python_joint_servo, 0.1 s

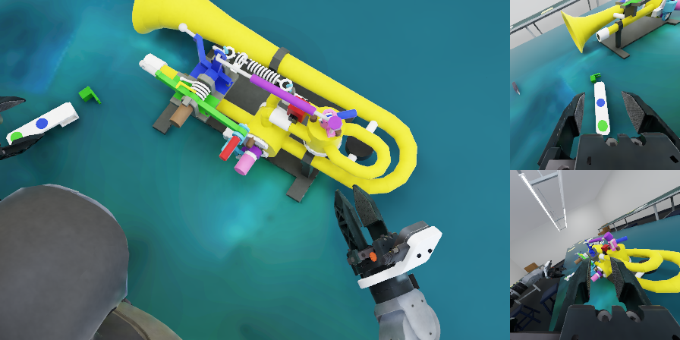R joints 0 -62 10 -2 90 -3 48, 289 -178 185, 68 71 15, 68 -55 -50, 26. L joints 8 38 36 -2 -8 8 -64, 253 290 84, 77 -41 -48, -56 -80 -22, 54. Camera 6 -175 949, 33 14 -93, 40 -92 0
right.servo_j([0.002, -1.088, 0.174, -0.032, 1.566, -0.052, 0.833])
right.gripper.move(0.026)
left.servo_j([0.139, 0.670, 0.622, -0.027, -0.146, 0.134, -1.120])
left.gripper.move(0.054)

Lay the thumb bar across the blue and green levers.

left.servo_j([0.106, 0.697, 0.625, 0.144, -0.171, 0.078, -1.188])
